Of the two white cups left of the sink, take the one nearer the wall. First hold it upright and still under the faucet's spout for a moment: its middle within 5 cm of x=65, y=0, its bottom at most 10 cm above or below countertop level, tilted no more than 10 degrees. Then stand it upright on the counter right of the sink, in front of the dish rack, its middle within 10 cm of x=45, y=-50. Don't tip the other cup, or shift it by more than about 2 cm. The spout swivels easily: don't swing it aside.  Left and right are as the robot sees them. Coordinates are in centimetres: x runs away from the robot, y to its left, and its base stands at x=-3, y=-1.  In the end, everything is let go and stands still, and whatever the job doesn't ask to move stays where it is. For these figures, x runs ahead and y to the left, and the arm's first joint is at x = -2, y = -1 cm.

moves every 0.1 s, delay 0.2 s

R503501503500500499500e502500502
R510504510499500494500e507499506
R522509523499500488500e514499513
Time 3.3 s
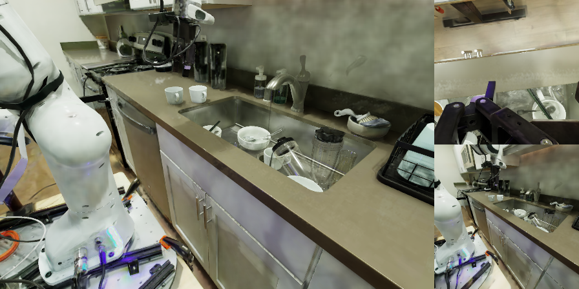C530 R465545438482598488448501586088e416464345

R533513541500500481500e523499523
R540516561501500475500e530501534
R541517581504498472500e535503545
R536518599507496470500e536507554
R525518614511493470500e534511561
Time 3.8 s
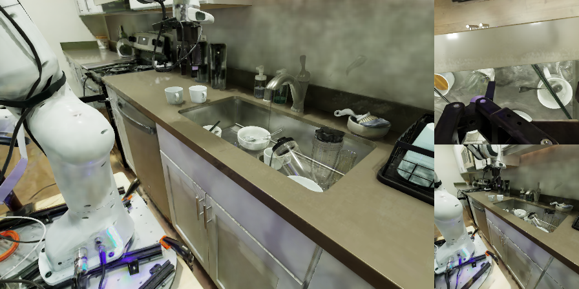C530 R475549451506599489448512584088e421464351

R510519624515491472500e529515566
R492519628518488475500e522520567
R475520625519486479500e515522565
R463519615519485483500e508524560
R459518600517485488500e503523553
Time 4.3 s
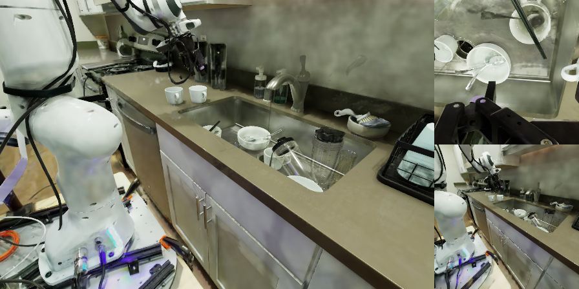C530 R476557492541591510442517579088e430468370

R462514580514487491500e500521543
R475508556511491494500e500516531
R489502535507496497500e500510518
R500497520505498498500
R505494512503500499500
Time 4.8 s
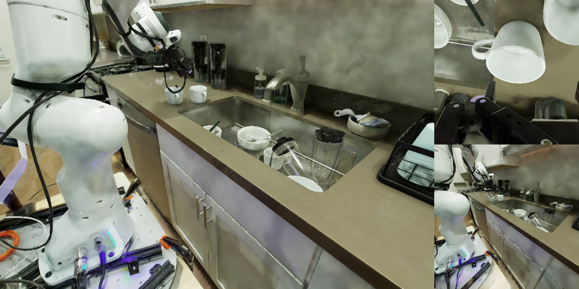C530 R461564518547583531431513571088e431474384

R505494509503500499500
R503496508
R502497507
R502498506
R501499504
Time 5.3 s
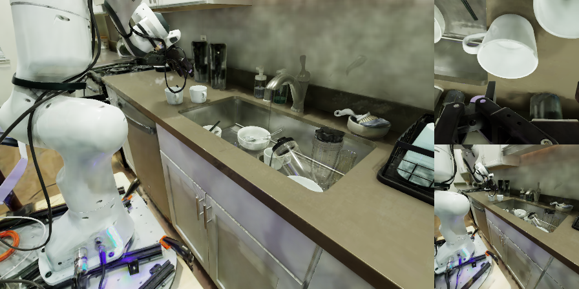C530 R462563520547582532431512571088e431475385

R501500503
hold
hold
hold
hold
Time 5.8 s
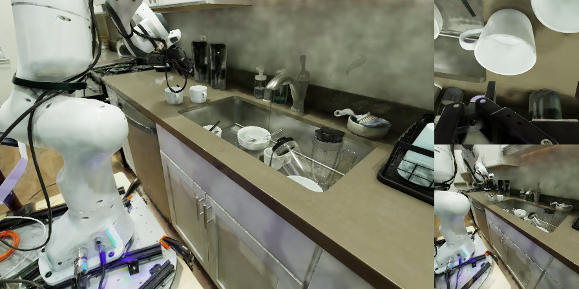C530 R462563522547582533431511572088e431475386

hold
R502504501500500500460
R504509504500500500460
R507518508500500500460
R510525512500500500465
R510530513500500500475
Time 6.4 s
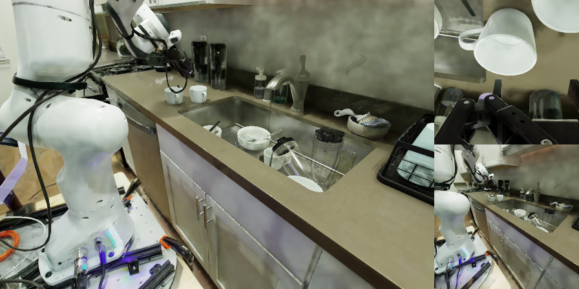C530 R463565522548581533431511572061e432477388

R510532513500500500485
R507528511500500500495
R505524509
R503519507
R503515505
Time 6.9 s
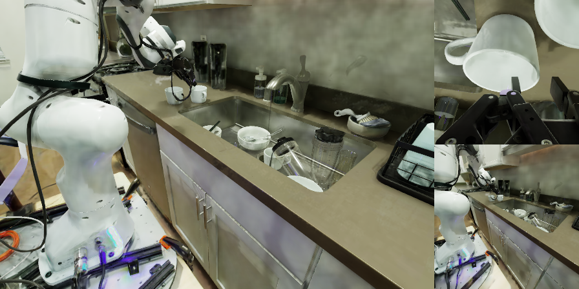C530 R466575525548581533431511571040e433480393

R502512504
R502509503
R502507503
R501506502
R501504502500500500460
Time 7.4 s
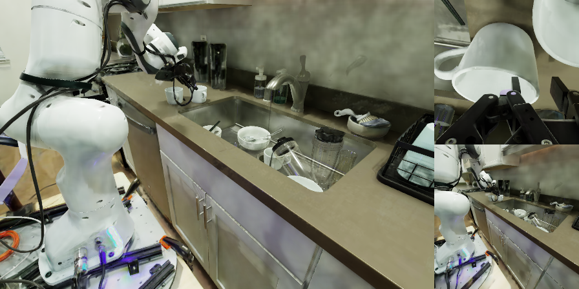C530 R467581527548581533431511571040e434483396

R501502501500500500460
R501500501500500500463
R501499501500500500473
R500499501500500500483
R500500500500500500490
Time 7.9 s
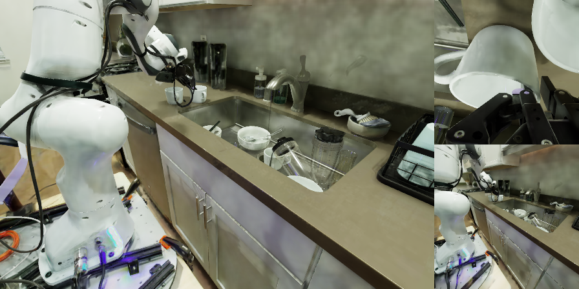C530 R467582527548581533431511571011e434483397

R500500500500500500490
R500500500500500500490
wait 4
R501495501
R502490501
R504483501
R505477500
R506474499
R507473496
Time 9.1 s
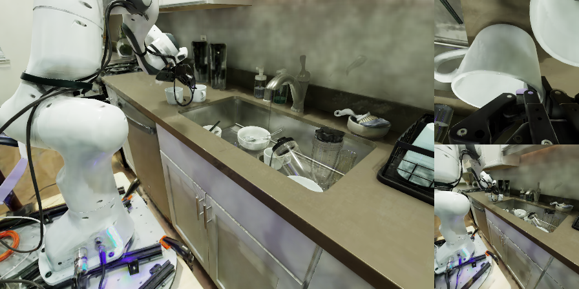C530 R468580528548581534431511572011e434483397

R506478493
R505483490497500500490
R503488489496500500490
R502491489496500500490
R502492489496500501490
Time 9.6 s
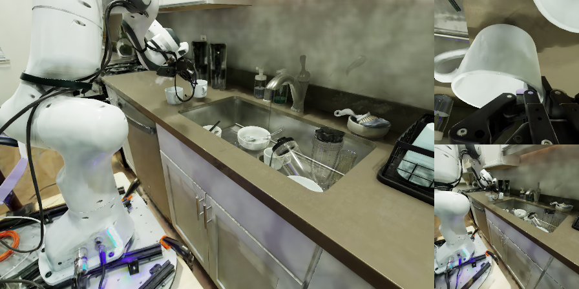C530 R469575530548580536431510572011e434483396

R501491489497500501490
R501491491
R500494493
R499498494
R498502495
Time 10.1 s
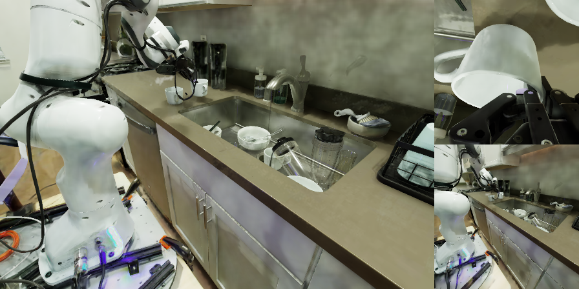C530 R470572529548581534431511572011e434482395

R498504496
R499503497
hold
hold
hold
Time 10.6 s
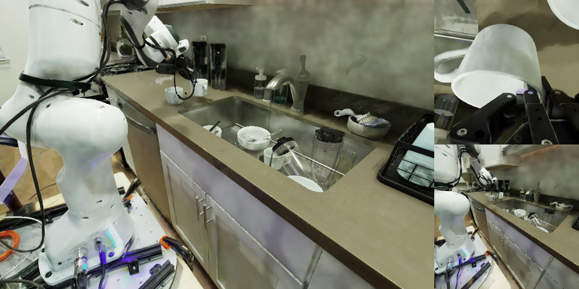C530 R469573527548582533431512571011e434481394

hold
hold
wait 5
R504500498
R508500494
R516500486
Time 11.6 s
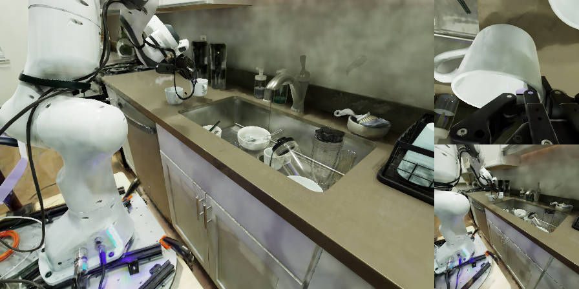C530 R470573527547582533431511572011e435481393

R523499479
R529498473
R533497468499501499490
R535496466499501498490
R535496465499502498490
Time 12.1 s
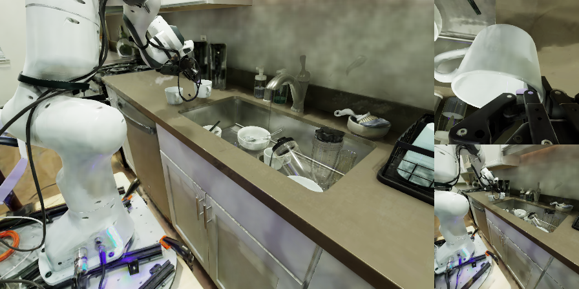C530 R477573521547582533432510573011e436479390

R535497465500502498490
R535498465500502499490
R536499466499502498490
R536500466
R535503467499501498490
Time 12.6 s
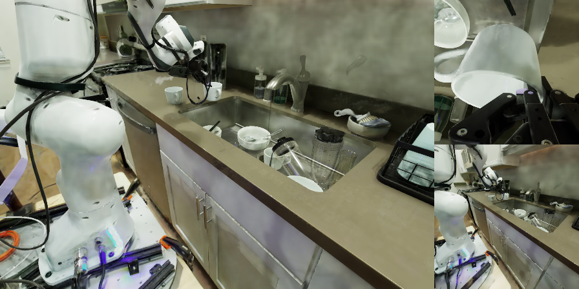C530 R491573508549582530436510577011e438475383

R535505468500501498490
R535507469500502498490
R535509469
R535510470500502498490
R535511471500502498490
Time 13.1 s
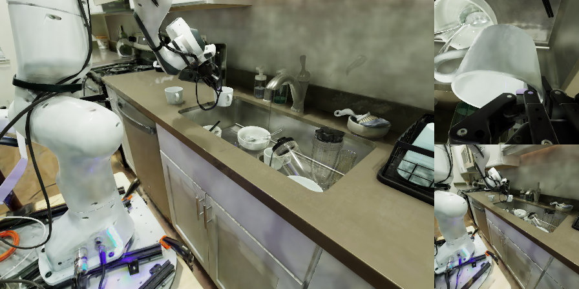C530 R503577496550582527440510579011e440473379

R535512471500502498490
R534512472500503498490
R535511472500503498490
R535511473500503498490
R536509474501503498490
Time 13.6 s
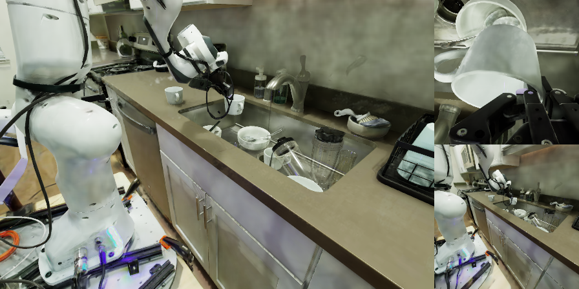C530 R517583484551583524443511582011e443473377

R538509474501503498490
R539507474501504498490
R540507475500504498490
R539505477500503498490
R536504481500502498490
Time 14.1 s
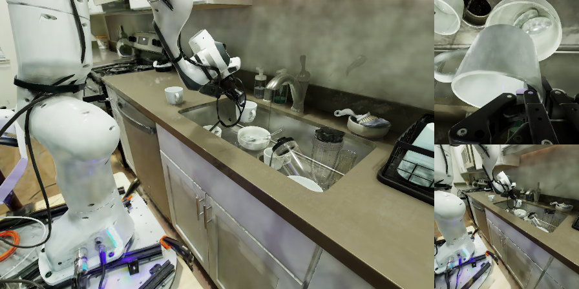C530 R529585473552582522448511584011e446473375

R531503486
R527503489499500498490
R523503492
R521502494
R519502496
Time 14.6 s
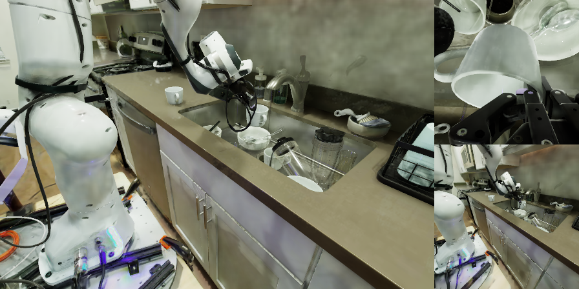C530 R538586465553582520452510587011e448473373

R516502499499499498490
R515502500
R515503500
R516502500
R517502499
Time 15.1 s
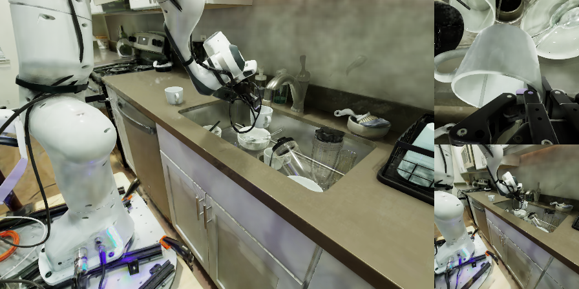C530 R541586462554582520453510587011e449473373

R516502500
R514502502
R511502504
R510502505
R510502505
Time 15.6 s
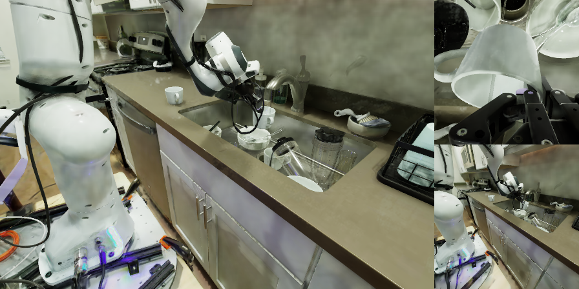C530 R543586461554582520453510588011e449473373

R510502505
R509502505
R508501505
R505500505
R503499504
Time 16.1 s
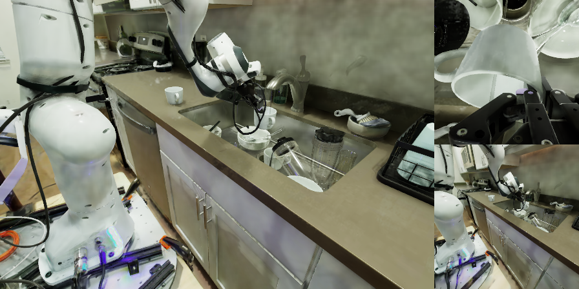C530 R545587461554582520452511587011e450474373

R500499502
hold
hold
hold
R499499498
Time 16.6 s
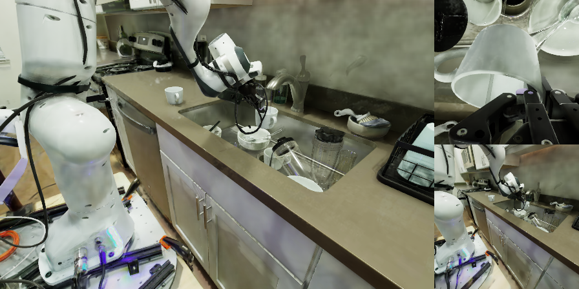C530 R546587463554581520451511586011e451475375

R499500498
R499500498
R499500498
hold
hold
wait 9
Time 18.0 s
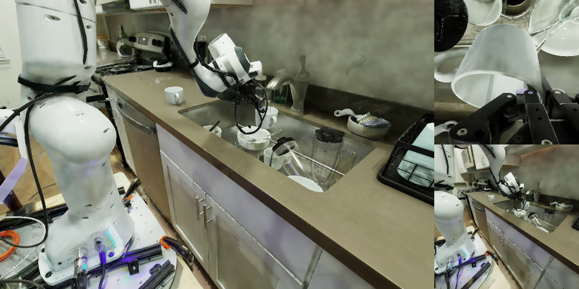C530 R546587462555581520451511586011e451475374

hold
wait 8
R498498494500502500490
R496497489
R492494478500505500490
R489492469499506500490
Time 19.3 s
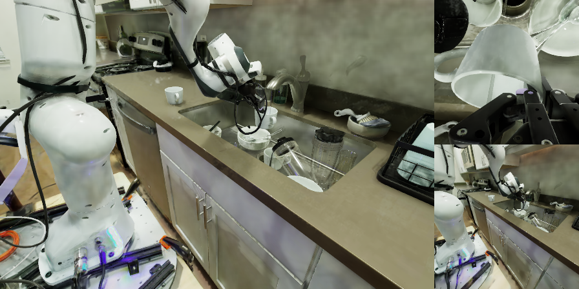C530 R545586461555581520452511587011e450474373

R488489460499508500490
R487487454499508500490
R490485451500509500490
R493485449500509500490
R499484449500509500490
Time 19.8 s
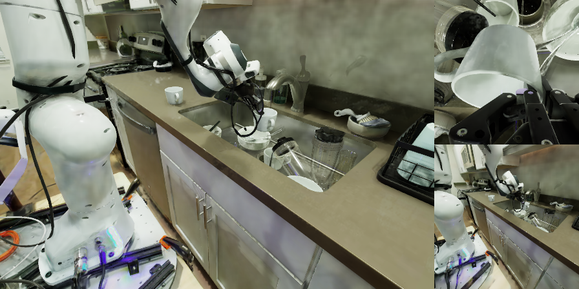C530 R542583447556581515460511591011e445470365

R504484450499509500490
R510484451499509500490
R515484453499509500490
R518485454500508500490
R520485455500508500490
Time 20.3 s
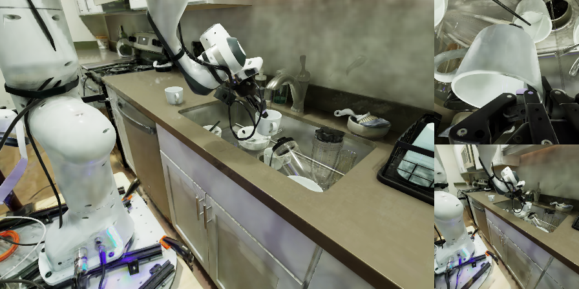C530 R545578429558581508472511595011e439466356

R521487455499508501490
R522487456498507501490
R522489456498507501490
R522490456499507501490
R523492456499507501490
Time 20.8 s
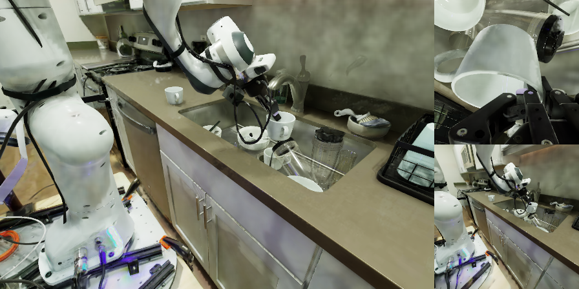C530 R553574413559581502483511598011e437465350

R523493456499507501490
R523495456499507502490
R524496456499507502490
R524496456499507501490
R526496457499507501490
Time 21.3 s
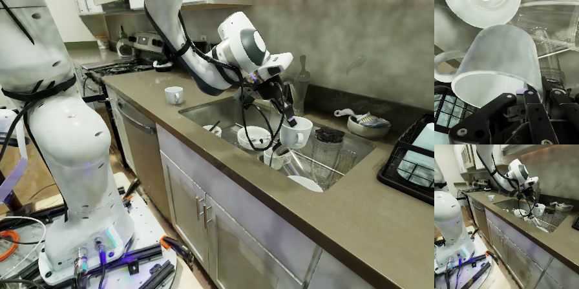C530 R560573398558581496493510599011e437465347

R528496458499507501490
R529495459499507500490
R532495459499507500490
R533497459499507500490
R535498459498506500490
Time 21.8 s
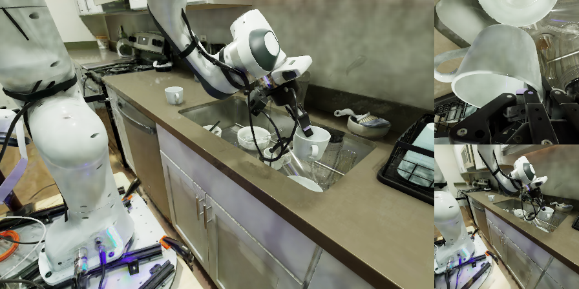C530 R566572381557581490504510599011e438465346

R537500459498506500490
R538500459498506500490
R539500460499506500490
R539500460499506500490
R540500460499506500490
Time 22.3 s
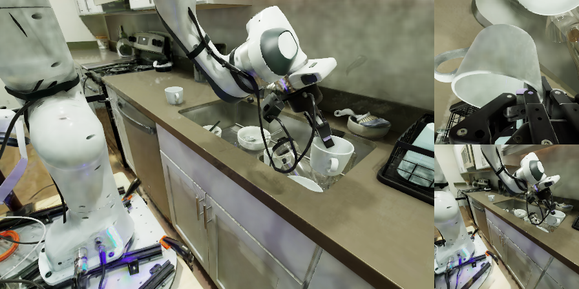C530 R574571363555582482516510598011e441466346

R540500460499506499490
R541501459499506499490
R541503459499505499490
R540505460498504499490
R535505472
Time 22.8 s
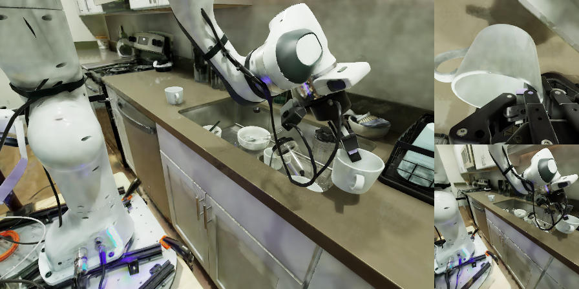C530 R581572348552582477526510596011e446467347

R532509476
R530511480
R528511483
R526512485
R524512488499497499490
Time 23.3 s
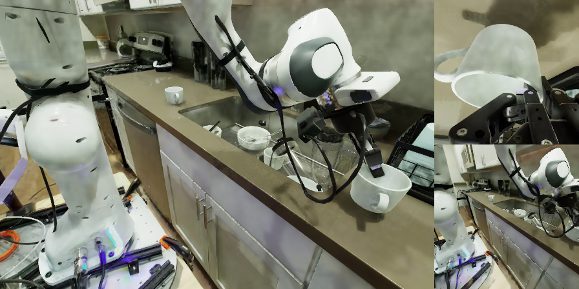C530 R586574339551582475529511595011e452469349

R523511490499497499490
R521511492499497499490
R520510494499498499490
R520510496499498499490
R519510497499497498490
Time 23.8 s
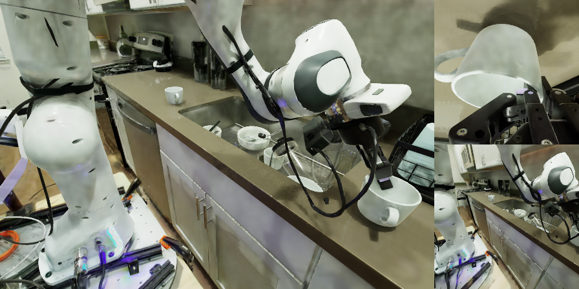C530 R588578335551582475529511595011e456471351

R519510498499497498490
R518508498499497498490
R517505498
R517502498
R516501498
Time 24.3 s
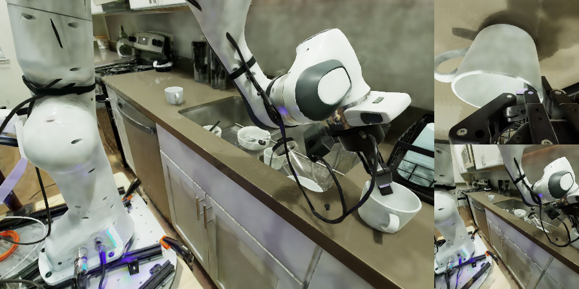C530 R589581335551582475529511595011e459472352

R516501498
R514502498
R510502500
R506502501
R502501501
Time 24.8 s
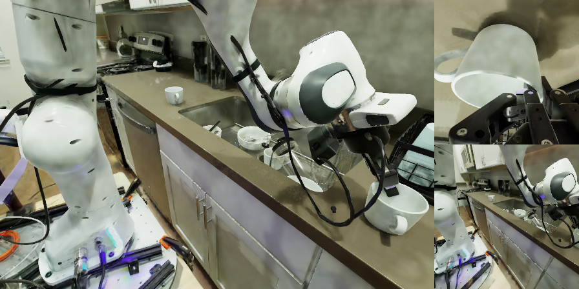C530 R593581334553581475527511596011e460473352

R499501501
R497501501
R497501500
R497501500
R497501500
R497501500
R497501500
R497501500
R497501500
R497501500500501501530
R497501500500501501530
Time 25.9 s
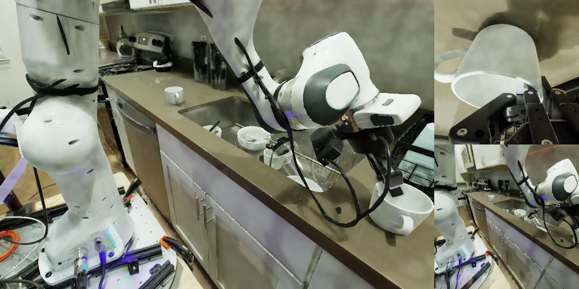C530 R594581334553581475527511596011e462474353

R497501500500501501529
R497501500500501501519
R498500500500501501510
R498499500
hold
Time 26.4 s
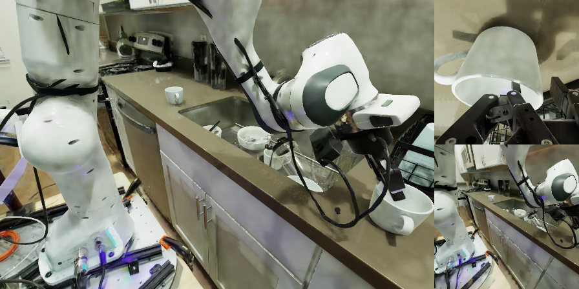C530 R594582334553581475527511596041e462474353

hold
R499498500
R500498501
R500498501
R500498501
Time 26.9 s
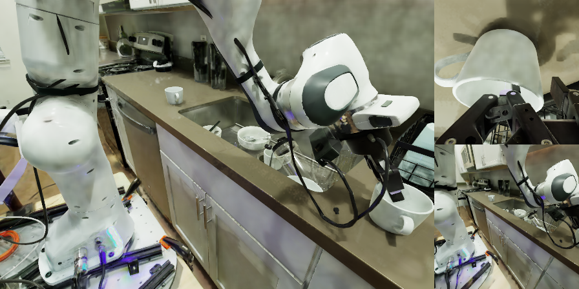C530 R593582334552582475527512595041e461474353

R499491501
R498483502
R494470504
R490459505
R481450509500499500540
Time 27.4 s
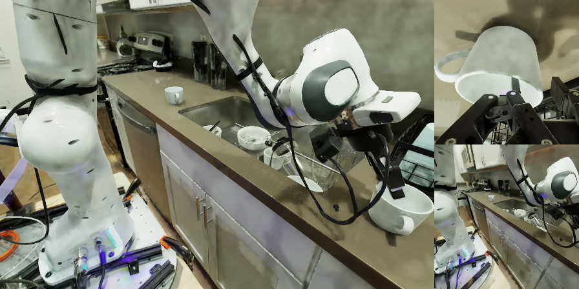C530 R593577334552582475529511595041e457472351

R473446512500498500540
R468451514499498500540
R465457514499497500536
R473474509500498500526
R482488505500499500517
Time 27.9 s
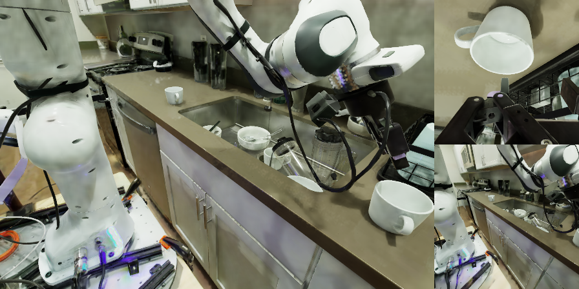C530 R587559338552582475528512595071e446467346

R490500502500500500508
R496505501
R499506501
R500504501
R501503500
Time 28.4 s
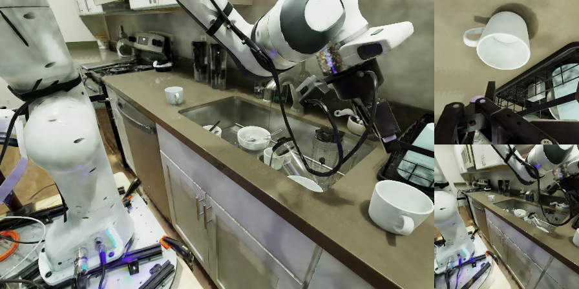C530 R582556339552582476527511596088e439465342

R501502499
R502501499
R502500499
R502500499
R502500499
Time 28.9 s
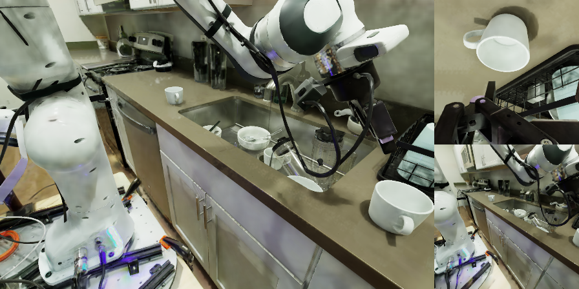C530 R582557340552582475528511595088e439465342

R502500499
R502500500
R502500500
R502500501
R502500501
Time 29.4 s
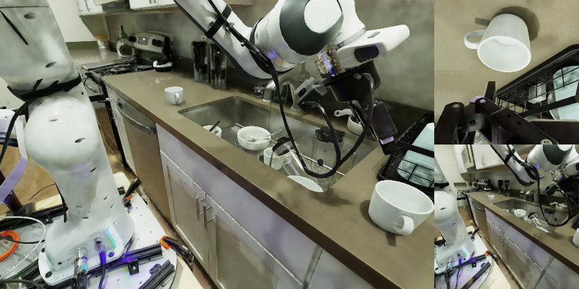C530 R582556339552582475528511595088e439465342

R502500501
hold
hold
hold
hold
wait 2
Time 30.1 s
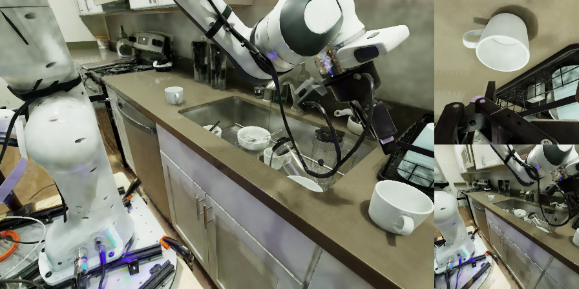C530 R582557340552582476527511596088e439465342

hold
hold
hold
hold
hold
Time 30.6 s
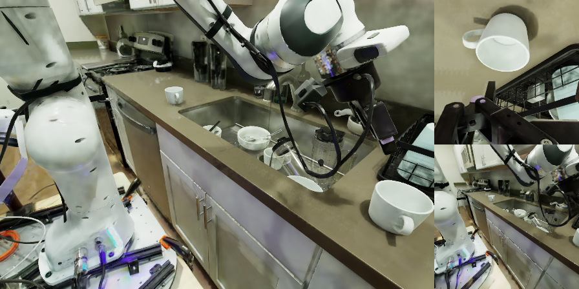C530 R582557340552582476527511596088e439465342

done
